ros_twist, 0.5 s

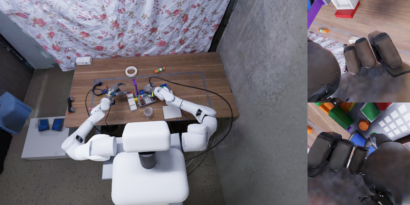R 553 12 57, 8 3 -100, -95 -29 -8, 0, tips -37 -151 228, -39 -159 232, -20 -140 138, -1 -142 133, 16 -149 128. L 579 186 108, 14 -70 -70, 87 42 -25, 83, tips -96 117 212, -101 218 216, -43 152 124, -25 150 119, -8 162 111. Camera -192 -21 1305, 47 -1 -88, -6 -100 -1

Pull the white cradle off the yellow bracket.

right_twist: {linear: {x: 0.000, y: -0.001, z: 0.001}, angular: {x: 0.00, y: 0.00, z: 0.00}}
right_gripper: {position: 0.000}
right_thumb: {thumb_x: 0.000, thumb_y: 0.000, thumb_z: 0.000}
right_index: {index_x: 0.000, index_y: 0.000, index_z: 0.000}
right_middle: {middle_x: 0.000, middle_y: 0.000, middle_z: 0.000}
right_ring: {ring_x: 0.000, ring_y: 0.000, ring_z: 0.000}
right_little: {little_x: 0.000, little_y: 0.000, little_z: 0.000}
left_twist: {linear: {x: -0.056, y: -0.021, z: -0.041}, angular: {x: 0.67, y: 0.03, z: -0.22}}
left_gripper: {position: 0.078}
left_thumb: {thumb_x: 0.001, thumb_y: 0.003, thumb_z: 0.001}
left_index: {index_x: 0.002, index_y: -0.003, index_z: 0.001}
left_middle: {middle_x: 0.000, middle_y: 0.000, middle_z: 0.000}
left_ring: {ring_x: 0.000, ring_y: 0.000, ring_z: 0.000}
left_little: {little_x: 0.000, little_y: 0.000, little_z: 0.000}
